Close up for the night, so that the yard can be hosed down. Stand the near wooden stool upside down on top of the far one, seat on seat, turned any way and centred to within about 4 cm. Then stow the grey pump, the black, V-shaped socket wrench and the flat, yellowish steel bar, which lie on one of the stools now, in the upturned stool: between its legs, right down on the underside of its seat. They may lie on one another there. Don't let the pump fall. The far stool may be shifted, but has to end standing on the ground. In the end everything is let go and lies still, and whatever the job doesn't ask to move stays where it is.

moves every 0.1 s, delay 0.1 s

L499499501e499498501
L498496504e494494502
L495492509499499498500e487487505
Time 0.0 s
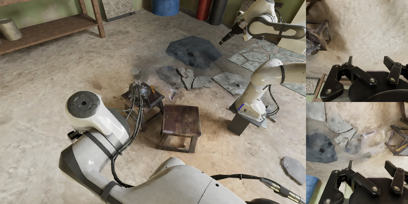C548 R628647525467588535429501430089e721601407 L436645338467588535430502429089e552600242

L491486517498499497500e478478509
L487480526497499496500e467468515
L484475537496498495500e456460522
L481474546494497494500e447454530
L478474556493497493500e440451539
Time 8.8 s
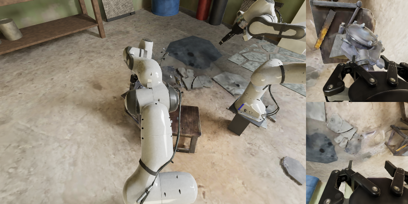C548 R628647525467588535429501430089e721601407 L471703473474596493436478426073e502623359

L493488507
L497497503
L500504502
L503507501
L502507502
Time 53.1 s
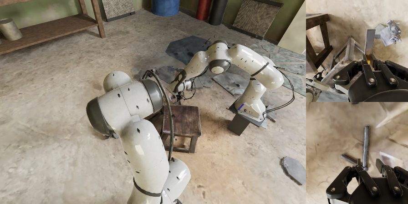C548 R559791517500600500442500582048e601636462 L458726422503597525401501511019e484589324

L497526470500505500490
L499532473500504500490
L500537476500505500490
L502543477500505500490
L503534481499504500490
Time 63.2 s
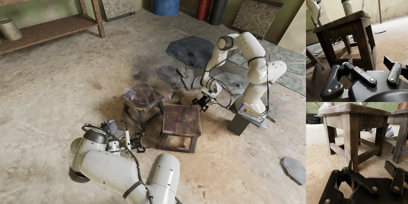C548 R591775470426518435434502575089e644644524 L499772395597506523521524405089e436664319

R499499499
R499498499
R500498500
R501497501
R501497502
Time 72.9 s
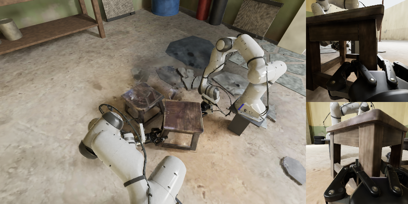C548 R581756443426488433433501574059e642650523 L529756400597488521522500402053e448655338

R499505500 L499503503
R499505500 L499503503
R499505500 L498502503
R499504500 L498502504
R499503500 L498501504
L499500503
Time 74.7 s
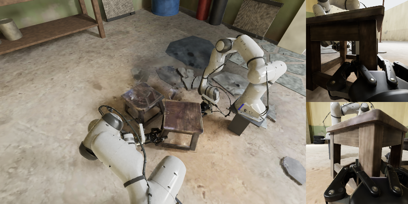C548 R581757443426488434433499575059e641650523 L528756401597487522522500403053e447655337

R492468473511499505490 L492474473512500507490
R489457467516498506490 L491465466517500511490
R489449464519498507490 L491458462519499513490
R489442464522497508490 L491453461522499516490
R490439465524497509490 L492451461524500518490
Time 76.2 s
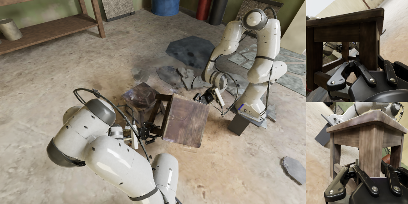C548 R570709420426506433452425546059e648593490 L515716382597508521508572431054e452604312

R482452515525499510490 L478462520526497519490
R480452518525499510490 L476462523526497518490
R477452522526499510490 L473461528527497518490
R474451525526499510490 L470460531528497518490
R471451527526500510490e551502386 L467460534528498517490
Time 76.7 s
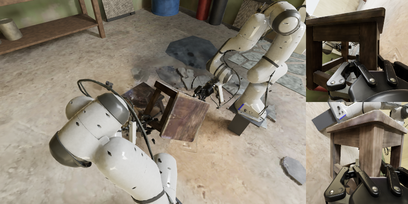C548 R566697424424513436465409524059e659577457 L511705387595518525496587452054e463593307

R470450527526500511490e547508407 L465459536528498517490
R468451529525501511490 L463459539527499516490
R466451532524502512490 L461458541527499516490
R464453535523503512490 L459459543527498516490e524487499
R462454537523503512490 L457460544527498515490
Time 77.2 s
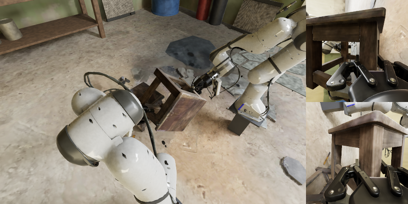C548 R561687431423521439480402492059e671578428 L504695398591526532479596480054e472586305

R467461530517503509490 L464467535521498512490
R466463533517503509490e507502493 L463468538521498512490
R465463537518503511490e502500499 L461469542523498512490
R468467534514504509490 L466472537519497510490
R465466538516504510490 L463472541521497511490e502501505
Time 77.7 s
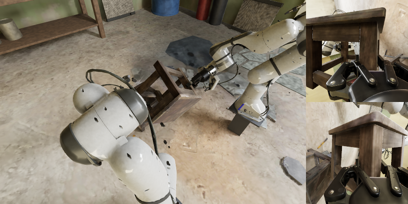C548 R555680438421525444493405468059e675580421 L496688408587530538466594504054e475585305

R463466541518504511490 L460472545523497512490
R459467546521504513490 L456471551526497513490
R456467549522504514490e485494519 L452472555528497513490
R454471550522504515490e482492529 L450476556528497513490
R452474551522504515490 L449480557529497513490
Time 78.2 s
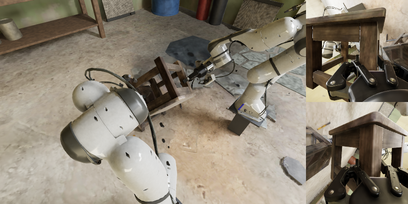C548 R549676448417527451507417444059e672580423 L488682420583532546452583528054e474586306

R451479552522504515490 L449484558529497513490
R451481554522504516490 L448486559529497512490
R450484555521504517490 L447489559529497512490
R449485556521504518490 L447491560529497512490
R448488558521504518490 L447494560529497512490
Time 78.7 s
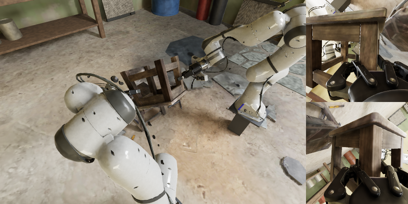C548 R541678458414528457518438424059e665578433 L479682433578530555441564549054e467591309

R447489560520505519490 L447497559529497512490
R454485551513505515490 L455496547522497509490
R454488553512505515490 L456500547521497510490
R453492555513505515490 L456503548521498512490
R457490551511505513490 L462502542518498511490
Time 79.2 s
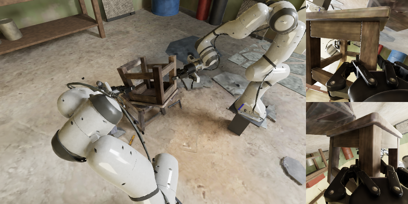C548 R532683468410524463527463411059e660577461 L469683447575522563435542563055e456601314

R456496554512505513490e485526568 L461508544518498512490
R456502555513504513490e480530560 L461513544519498514490
R460501550512504510490 L464514539517498513490
R460507550512504510490 L465520539517498514490
R460511550512504510490 L465525539517498515490
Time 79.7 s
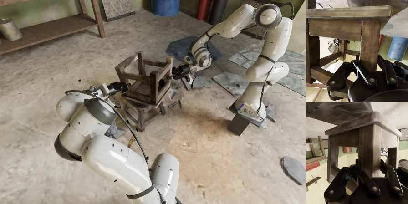C548 R525688478407517467531484406059e655585483 L461685457572514567431522569054e449612319

R465507545510503508490e471520513 L470522534513498514490
R469509541508503506490 L473527530511499513490
R472510537507503506490 L477531525509499512490
R477509532507503505490 L482531520507500511490
R480508528506503504490 L485531516505500510490
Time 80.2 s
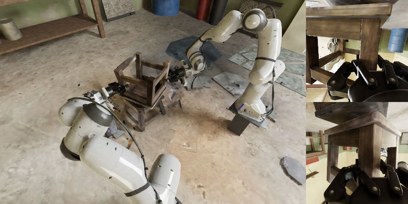C548 R519699486406513469531495405059e644592488 L454693465570509570429508570053e445625324

R482505524504503503490 L487529513503500509490
R483502523503503503490 L489525512502500509490
R484497523503503503490e484506487 L490520512502500509490
R485494523503503503490e486504488 L491517511502500509490
R485491522503503503490 L491515511501501509490
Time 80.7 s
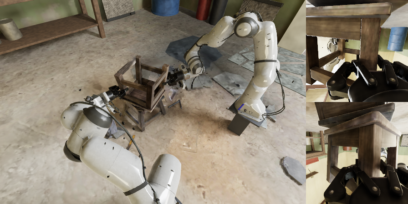C548 R517708487406513469531498405059e633596482 L453703466570507571428505570052e443633326

R486489521503503503490 L491513510501501509490
R486488521502503503490 L492512510501501509490
R487490521503503503490 L492513510500501509490
R487491521503503502490e492502489 L493513509500501509490
R487492521503503501490 L493514509500500510490
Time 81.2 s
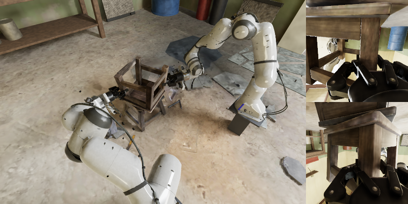C548 R517710487406512469531499405059e630598480 L452705467570506571429505570052e443635327

R488493522503503501490 L494514509500500510490
R488494522502504500490 L494514509500500510490
R488495522502504500490e492502490 L495514510499500509490
R488496522502504500490e491503488 L495514510499500509490
R489496522502504500490 L495514510499500509490
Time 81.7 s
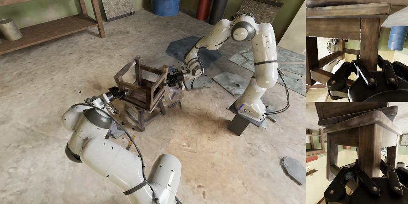C548 R516710487406511469532500405059e628598478 L452706467570506571428504570052e443636327

R489496522502504499490 L495513510499500509490
R489496522502504499490 L496513510499501509490
R490496523502504499490 L496512509499500508490
R490497523501503499490 L498510508499500507490
R491497522501503499490 L499508505499500505490
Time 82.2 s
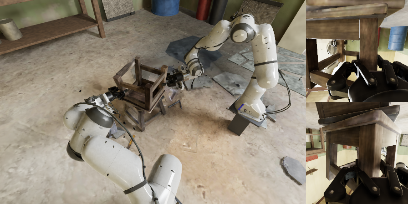C548 R516710487405511469531501405059e627598475 L450708468570509571428501570051e444636329

R492497519500503499490 L501506501499500503490
R493497516500503499490 L502505497
R494497514 L503505495
R495497512 L504505494
R496497511 L505505493
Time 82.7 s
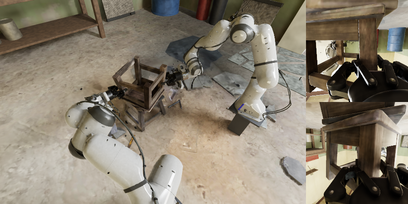C548 R515709490405511470530502405059e626599475 L449708471568512572428499569051e445637330

R496497511 L505505493
R496497511 L505505493
R496497511 L505505493
R496497511 L505505493
R496497511 L505505493
R496497511 L505505493
R496497511 L505505493
R496497511 L505505493
R496497511 L505505493
R498499506500501500490 L502502497
R499500500500500500490 L500500500500500500490
R499500501500500500530 L500500500500500500538
R499500501500500500530e498500496 L500500500500500500538
R499500501500500500530e498500496 L500500500500500500538
R502503497499500499523 L497501501499499500529
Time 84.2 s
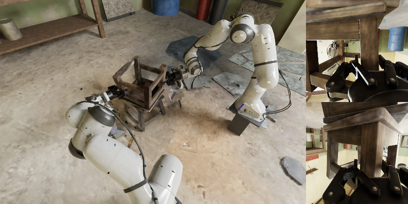C548 R514709491405511470530502405066e626599475 L450708470569511571428498570060e445637330

R505506493498499499514 L495502501499498500520
R508510489498499498506 L495502501499498500511
R508512486498499498500 L496502501
R508511486 L497502501
R506509488 L498502502
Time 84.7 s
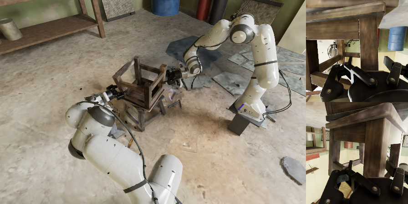C548 R513708492405511471530503405089e626599474 L449707470569511572428498570089e445637330

R504505493 L499502502
R501502497
hold
hold
hold
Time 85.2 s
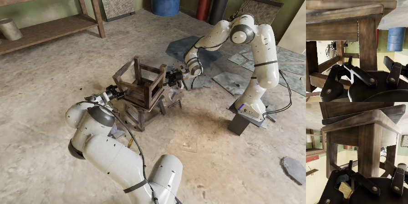C548 R515709490405511470530501405089e626598474 L449708470568512572428498569089e444636330

R507499503 L494499494
R516498506 L488497488
R529496510 L478496477
R540494514e514487497 L471494468
R536492511e512487494 L477493470
R540491509502498499460 L478496465499502500473
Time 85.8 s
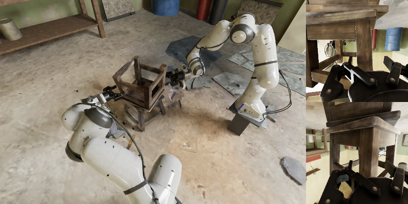C548 R520710493405511472528500404089e627598474 L442707466566511574426499567089e443636327

R541491505502497498460 L480500462498503501473
R537492503502496498462 L484502465498503502477
R538500506503496497471 L489510461496502503487
R537509509504496495481e505495497 L494518459494501503500
R538517512504495494490e500499499 L499525455493500504500
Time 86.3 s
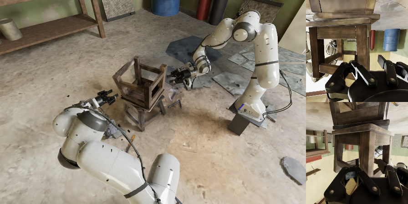C548 R533711498405513471529501404054e630595474 L434708456565513575425500566062e440633320

R529513508504496495500 L501520465495501505500
R523522507504495494500 L504523467494499506500
R520530507505494492500 L507527468494498506500
R520539509505493490500 L509533465493497507500
R515533508505494492500e480516496 L508524472495498505500
